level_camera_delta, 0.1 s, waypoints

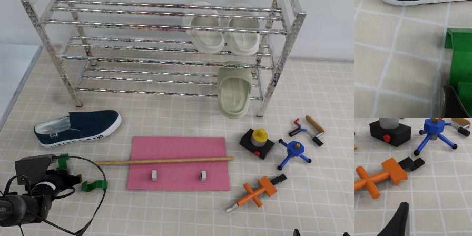R 324 649 133, 10 40 91, 99 -6 -8, 100. L -342 753 334, -9 72 69, 99 -1 14, 21. Camera 764, 0 81 58, 100 0 0

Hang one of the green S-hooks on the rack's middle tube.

R505443520507497488445 L498479499501500500479
